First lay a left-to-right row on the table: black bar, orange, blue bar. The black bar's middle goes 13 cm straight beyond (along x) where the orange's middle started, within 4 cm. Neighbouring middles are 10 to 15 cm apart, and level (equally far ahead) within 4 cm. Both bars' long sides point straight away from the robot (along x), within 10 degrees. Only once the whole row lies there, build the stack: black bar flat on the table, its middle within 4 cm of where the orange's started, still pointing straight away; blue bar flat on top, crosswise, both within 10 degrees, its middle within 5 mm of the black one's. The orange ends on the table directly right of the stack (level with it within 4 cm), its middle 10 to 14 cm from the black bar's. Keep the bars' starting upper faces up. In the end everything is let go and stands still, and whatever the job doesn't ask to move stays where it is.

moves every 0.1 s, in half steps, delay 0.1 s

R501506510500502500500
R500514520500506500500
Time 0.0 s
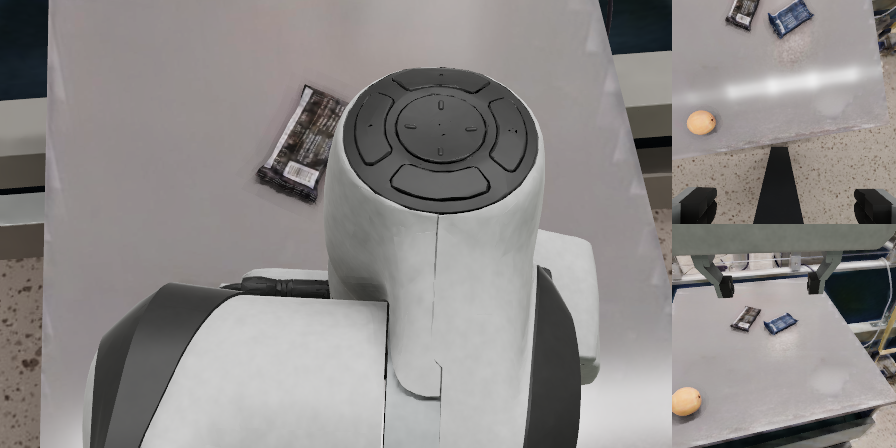C566 R511651292503600499600497493078e502563179

R503532544500514502500
R504550564500524502500
R503550560496522502500
R504558570494524503500
R505562576494528503500
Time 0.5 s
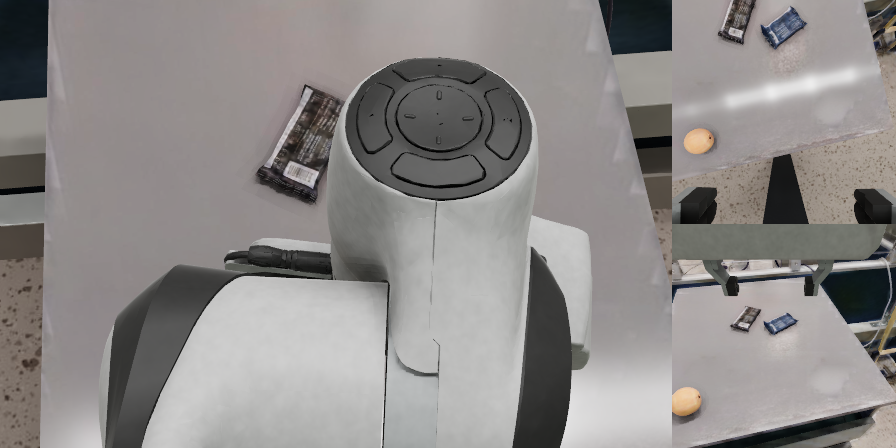C566 R512656298503600501599497484078e502561188

R504564586496532502500
R503570590496534502500
R503574592496534502500
R503576592497534504500
R503578590497534504500
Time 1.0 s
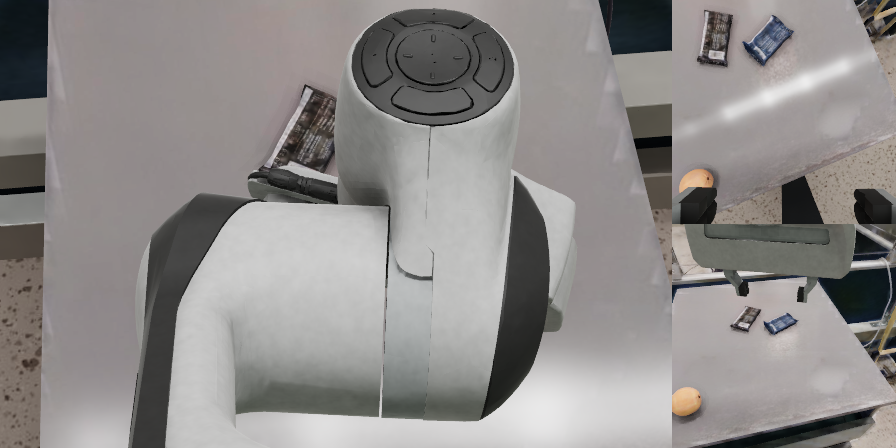C566 R512666312503600501594498466078e503558208

R505578590497534504500
R505576590497534504500
R505578590497534504500
R505580590496534502500
R502582588498534502500
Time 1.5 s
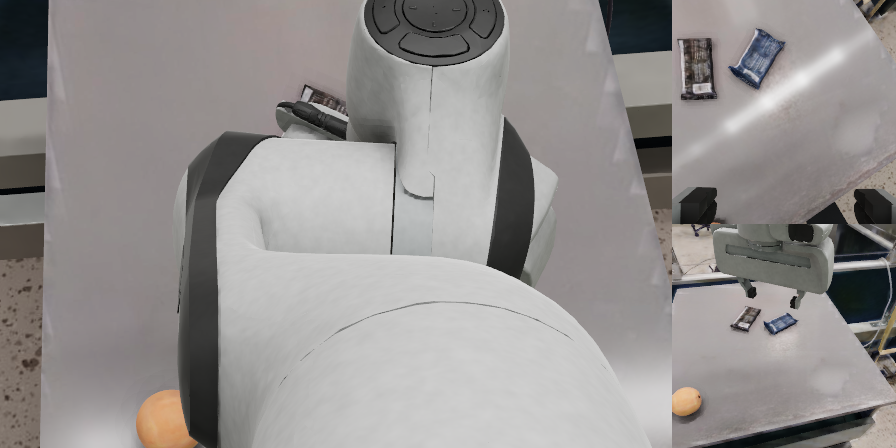C566 R513677326501600500585499448078e506560229

R504584586498532502500
R504586584498532500500
R506584584498532500500
R506586582498532500500
R506588582500532500500
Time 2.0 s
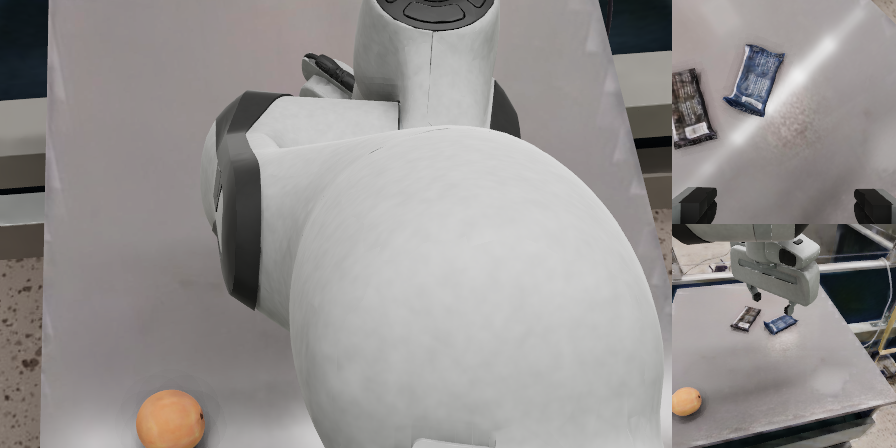C566 R513689338500600500574500433078e508566246

R507590580500532498500
R507588572500530498500
R506582564500526498500
R504572554500522498500
R503560546500518498500
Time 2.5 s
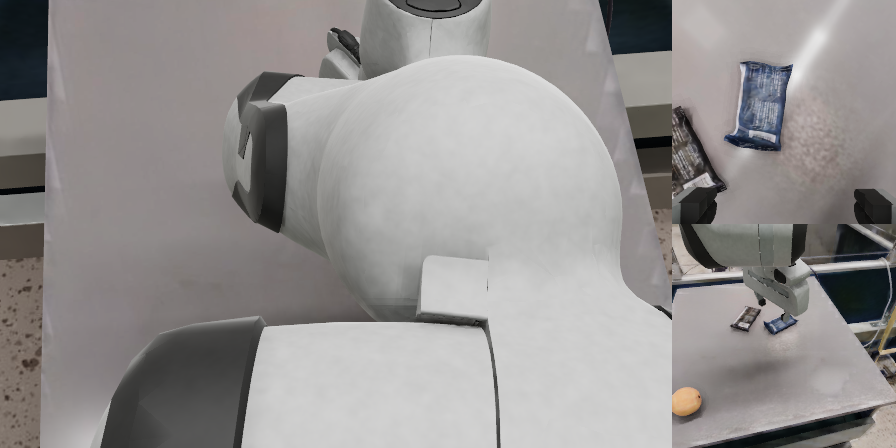C566 R514703351499600500560501420078e510576261

R503550538500516498500
R502538530500512498500
R501534524500510498500
R500530520500508498500
R500530520500508498500
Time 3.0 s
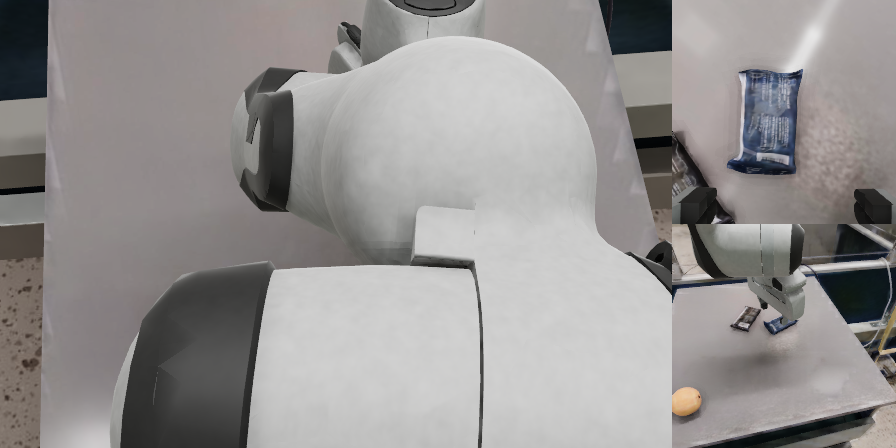C566 R515709355499600500555500416078e510581267

R500530518500508498500
R498532518500508498500
R498532518500508498500
R500526514500506498500
R499522512
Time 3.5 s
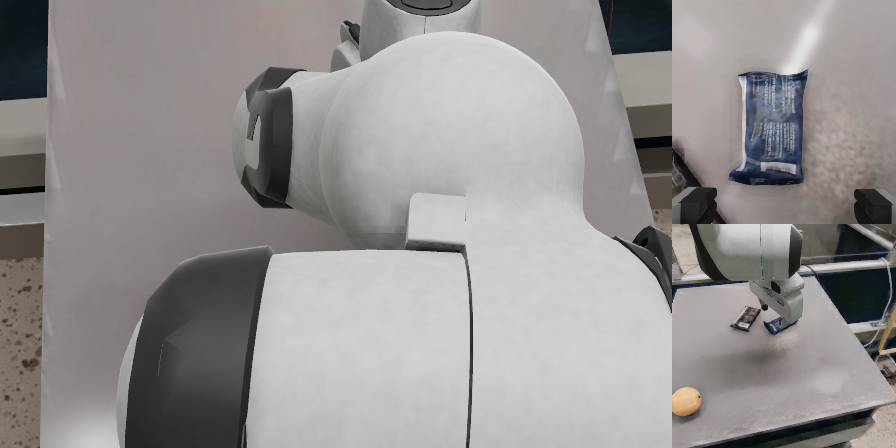C566 R515712357500600499552500415078e510583269

R499516510
R499514508
R499512506
R499514506
R499512506
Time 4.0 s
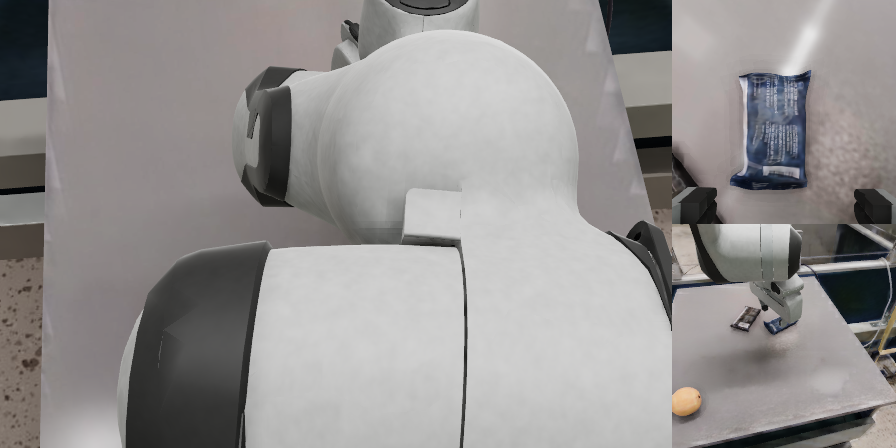C566 R515712357500600499551499414078e509584270

R498510504
R500506504
hold
hold
hold
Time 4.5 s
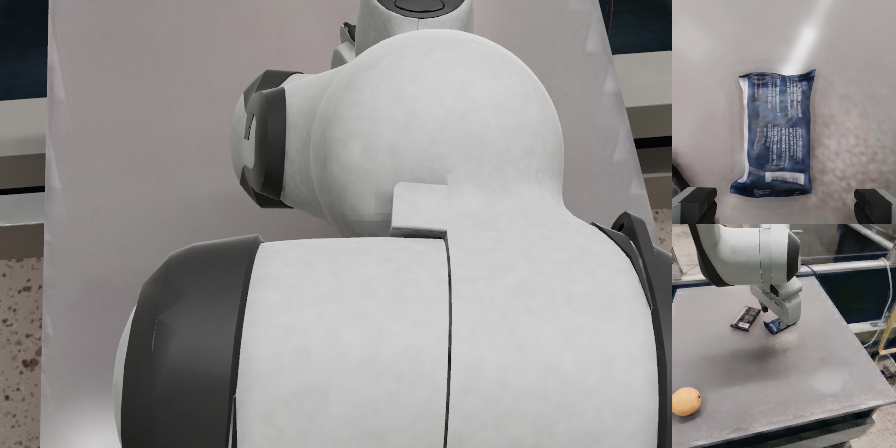C566 R515714358501600500551499414078e509586272

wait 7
R507506505
R514514512
R518534518
R523556523
R518564520
R514564516
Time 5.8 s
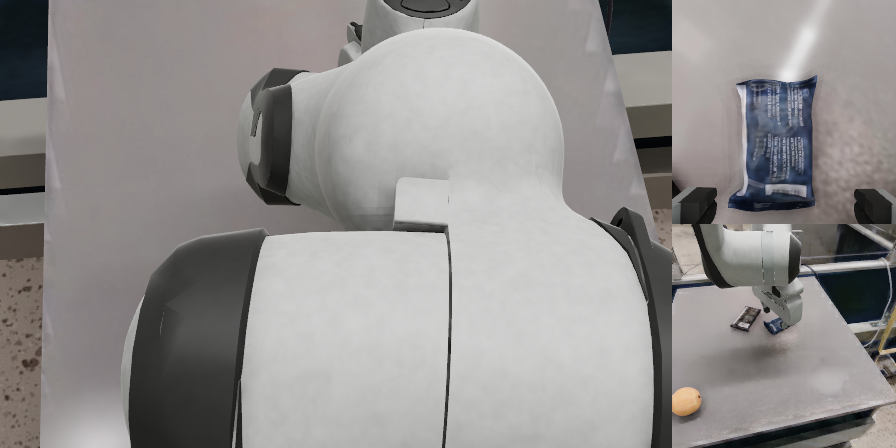C566 R517718359501600499550499413078e509588273

R510550513
R507536511
R505522511
R505514511
R505510509502498502495
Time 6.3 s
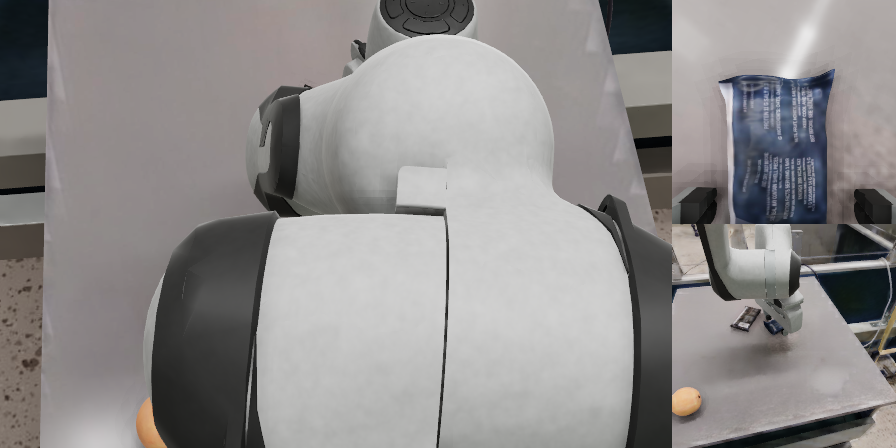C566 R517724360501600499550499413078e510593277

R505508507502498502495
R505508507502498502495
R505508505500498502495
R505508505500498502495
R505508505500498502495
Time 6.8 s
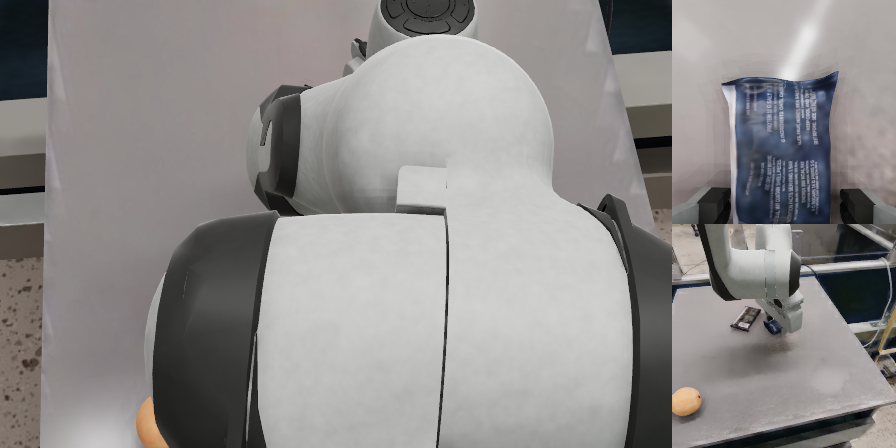C566 R517724361501600499550499413062e510593277

R504506503500498502495
R500504504500498502495
R498492502500498502495
R496480500500496502495
R497464494500488500495
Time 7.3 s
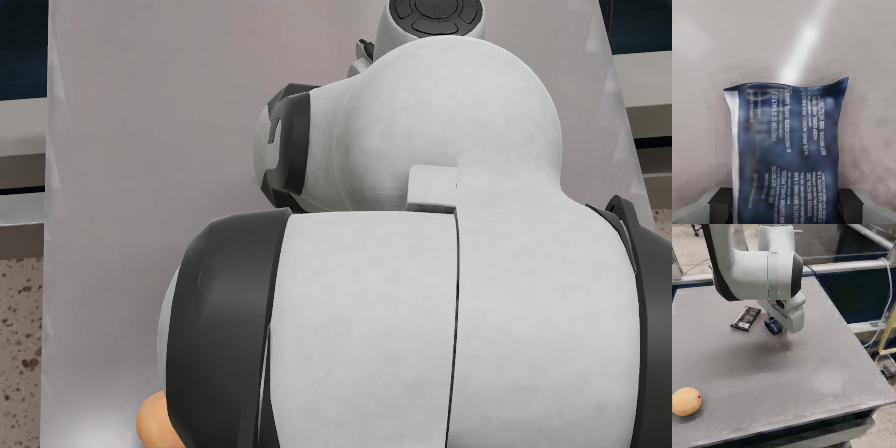C566 R518725362500600500551500414049e511594278

R501452488500480500495
R502450482500480500495
R503450475498482498495
R502460470496488498495
R500468468496492498495
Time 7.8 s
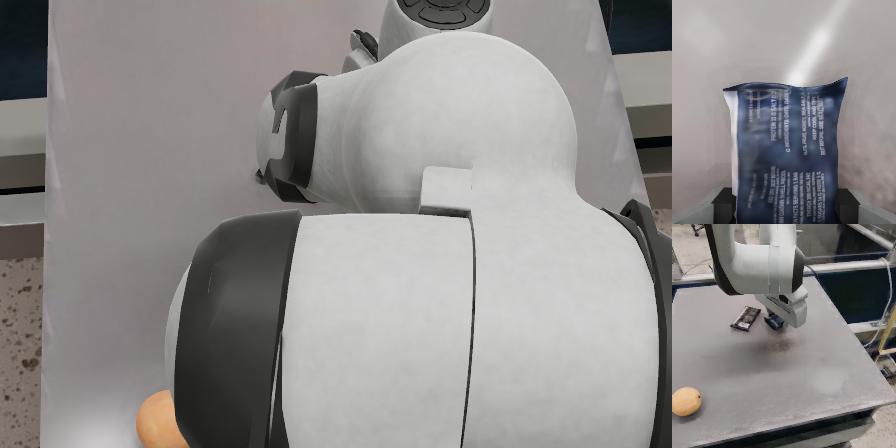C566 R519721363499600502559502420048e512592277

R498474468496496498509
R498476470496496498500
R498476470496498497500
R499476472496498497500
R499476474
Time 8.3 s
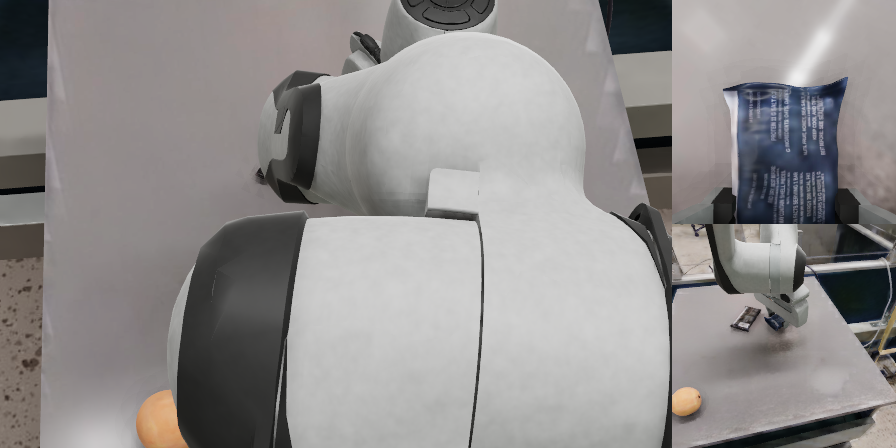C566 R519721361499600501561502421049e512591275

R498480482
R499488490
R500498496
R500504502
R500508504
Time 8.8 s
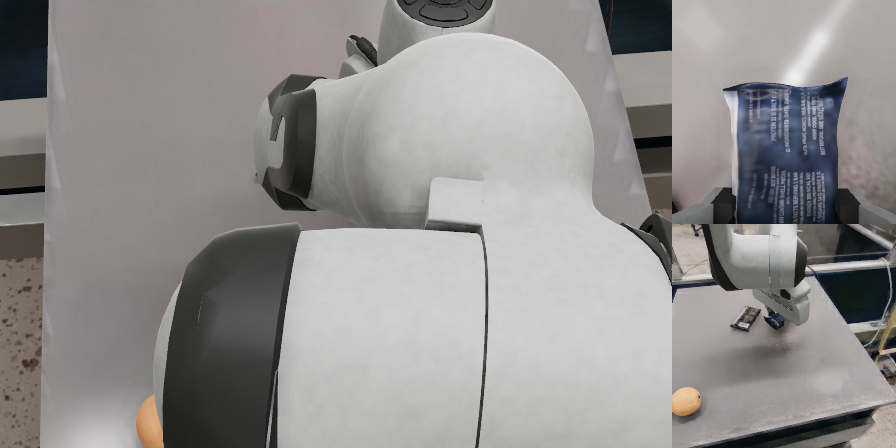C566 R519717358500600500562500421049e512587273

R501508506
R501508506
R499508506
R499508506
R499508506
R501506506
R501506508
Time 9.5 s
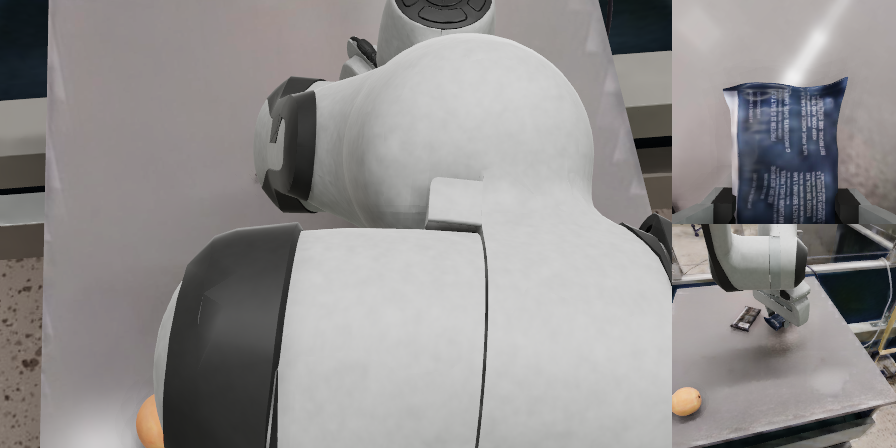C566 R519718358500600499561499421049e512588273

R501504508
R501502508
R501500508
R501500506
hold
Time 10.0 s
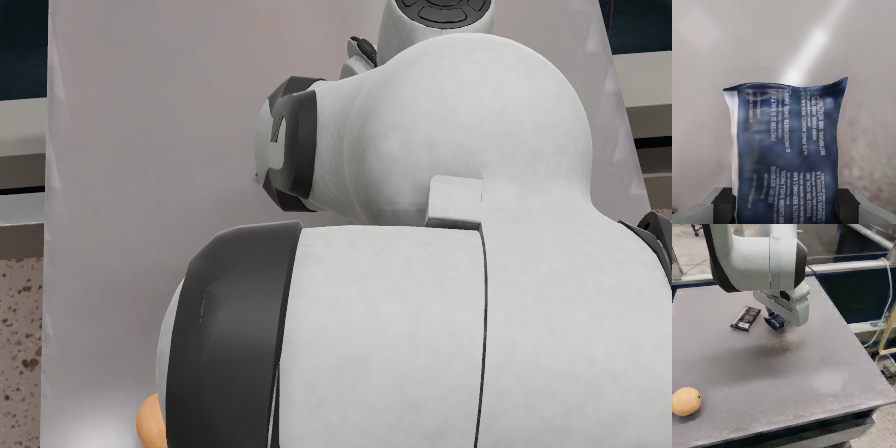C566 R519718359500600500561500421049e512588274

hold
hold
hold
R501492494500496500506
R503484490500490500500
R509478473500480500500
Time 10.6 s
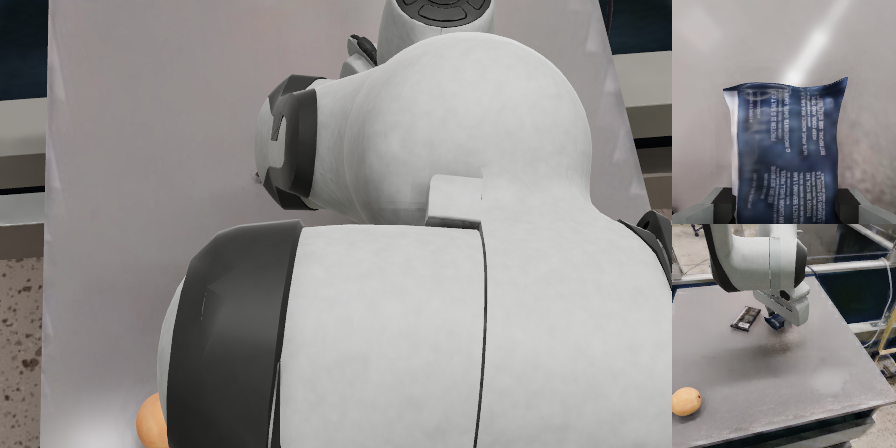C566 R519718359501600500561499421049e512588273

R515474456500470500500
R522472433500458502500
R530472414500452502500
R533474401500448504500
R532474396502446504500
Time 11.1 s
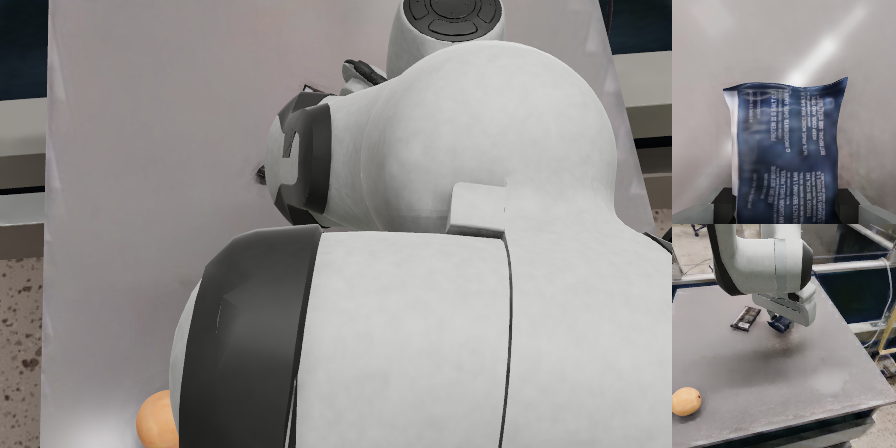C566 R523718353501600499578498437049e514585271

R528476394502444504500
R526478394502444502500
R526480396502444502500
R524484398502446502500
R523488403502448502500
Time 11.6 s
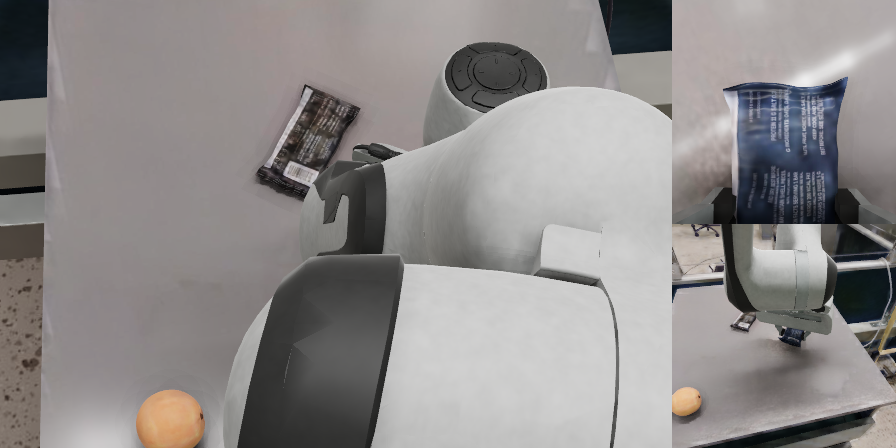C566 R529718338501600499594499467048e519580265

R521492409502452502500
R514490430502466502500
R509496441502476502500
R506500451504482502500
R505502457504484502500
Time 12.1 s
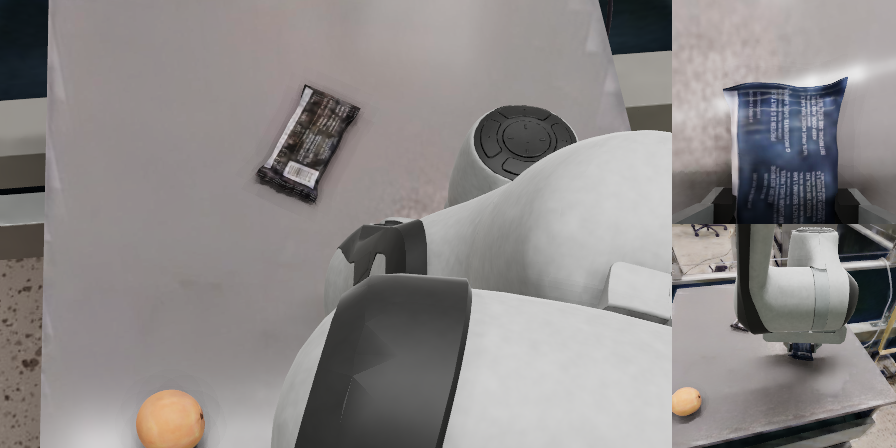C566 R532720328501600498599499486048e523578261

R505502461504488502500
R504504469502492502500
R505508475502494500500
R504512481
R504512483
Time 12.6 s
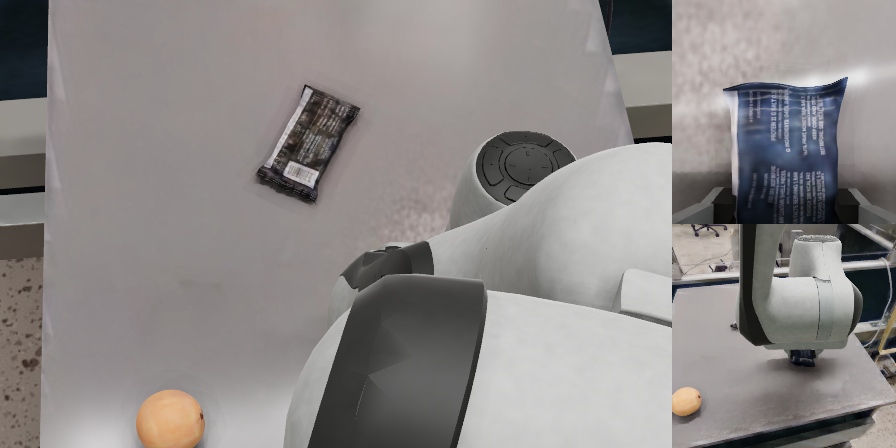C566 R532722325501600499600499490048e524578261

R504514483
R504514485
R502512486
R503510488
R503508490502498500530
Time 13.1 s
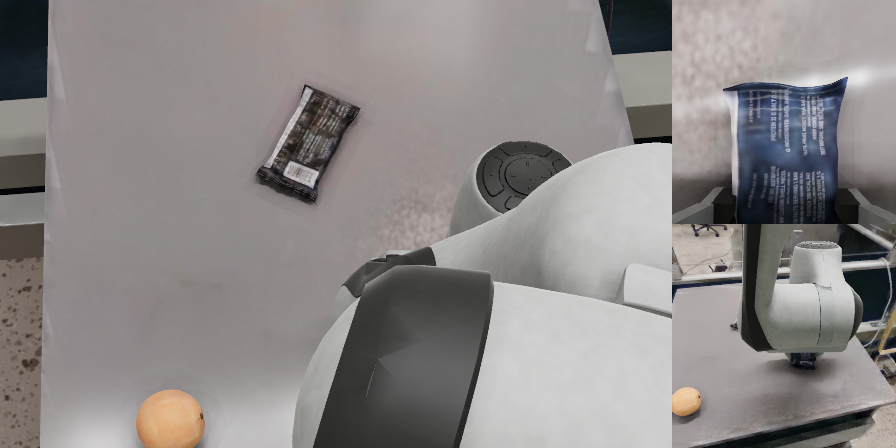C566 R532724324500600499600500491048e524579262

R503504490502498500530
R503502490502498500520
R503502490
R503502490
R503502490
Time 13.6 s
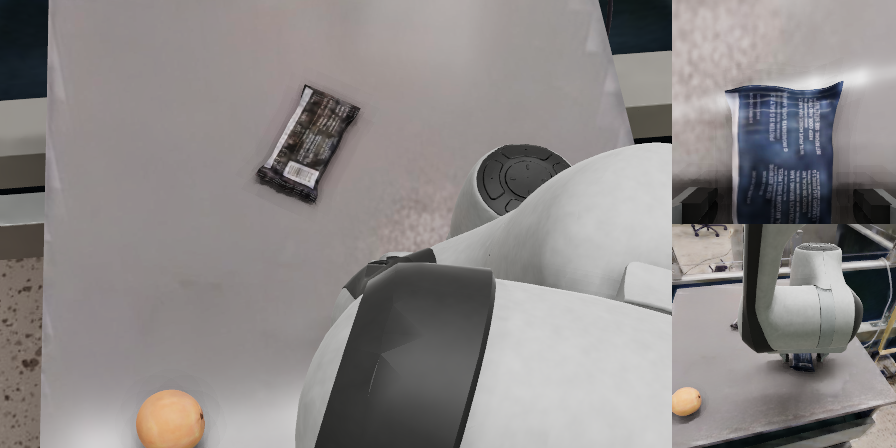C566 R533724324500600500600500490076e524580263

R501502490
R499500492
hold
hold
hold
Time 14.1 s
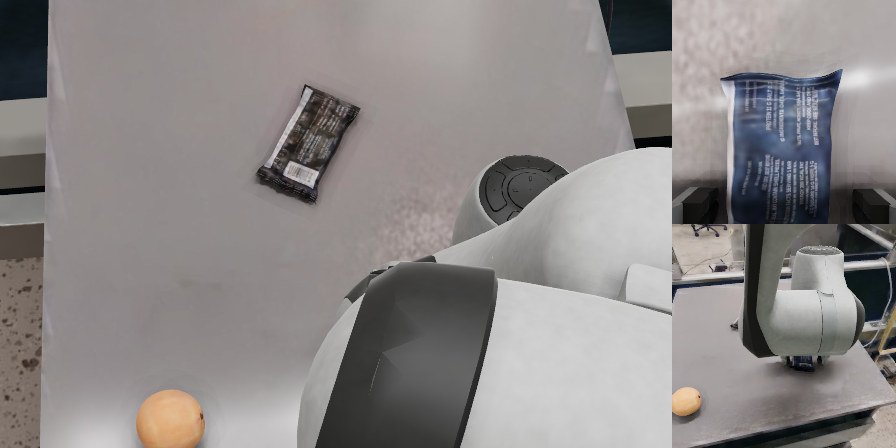C566 R533725323500600500600500492076e524579262

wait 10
R500484502
R500470500
R480454520500508500500
R460440537498514502500
R438448552496520502500
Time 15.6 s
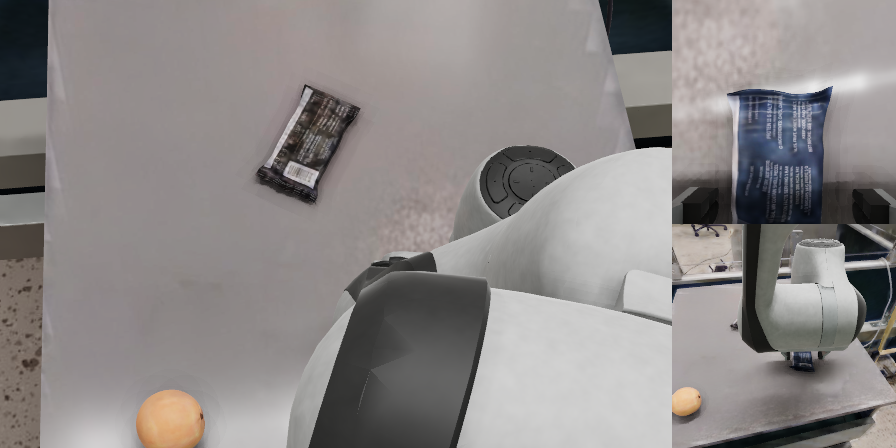C566 R532720325501600502600499491076e522578261

R423460566496522502500
R420478574496524502500
R439494560494520503500
R443504559494520503500
R445512565494522503500
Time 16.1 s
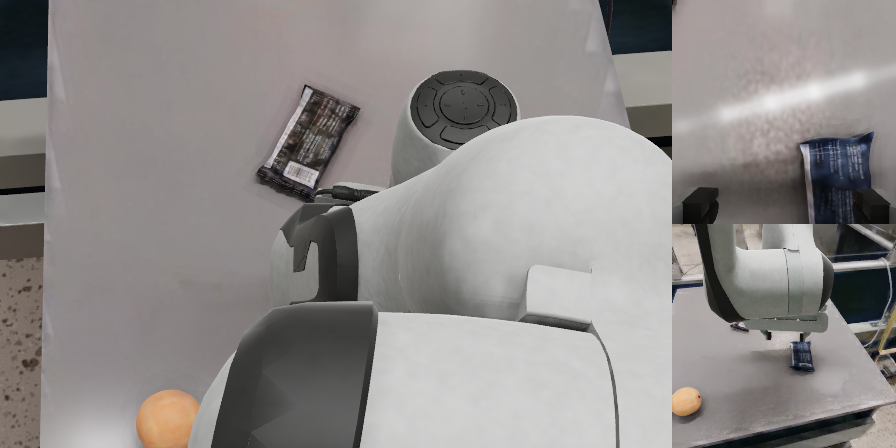C566 R520713336501600502598499481076e516576260

R440520574494524503500
R449524564494520503500
R446528569494520503500
R446528571494522503500
R441526578494526503500
